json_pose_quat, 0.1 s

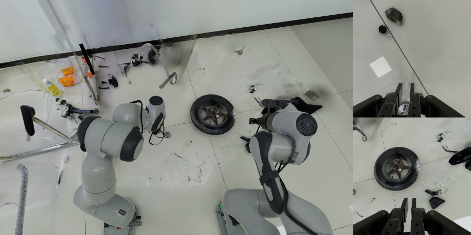R 353 -370 396, 49 1 -87, -4 -100 -3, 10. L 480 116 30, 2 2 -100, 95 -31 1, 17. Camera -99 34 1256, 48 -3 -88, -1 -100 2
{"right": {"position": [0.353, -0.370, 0.396], "rotation": [0.010, -0.967, 0.025, -0.254], "gripper": 0.010}, "left": {"position": [0.480, 0.116, 0.030], "rotation": [0.002, -0.809, -0.588, -0.011], "gripper": 0.017}}

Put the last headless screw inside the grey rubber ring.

{"left": {"position": [0.472, 0.159, 0.043], "rotation": [0.002, -0.752, -0.660, 0.002]}}
